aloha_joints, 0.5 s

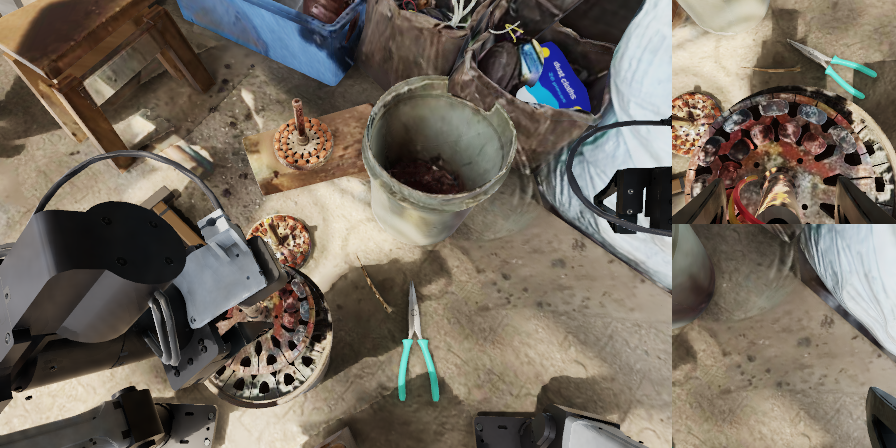R joints -12 77 98 -83 -5 -12, 278 -351 319, 48 -1 -88, 2 -100 2, 98. L joints -57 68 94 -82 0 0, 136 100 340, 32 -48 -82, -84 -54 -1, 55. Camera 52 0 723, 42 3 -91, 4 -100 -2
[-1.002, 1.180, 1.647, -1.423, -0.007, -0.001, 0.56, -0.205, 1.339, 1.713, -1.450, -0.089, -0.203, 1.00]

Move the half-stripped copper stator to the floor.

[-0.992, 1.204, 1.613, -1.394, 0.002, 0.016, 0.00, -0.205, 1.339, 1.713, -1.450, -0.089, -0.203, 1.00]
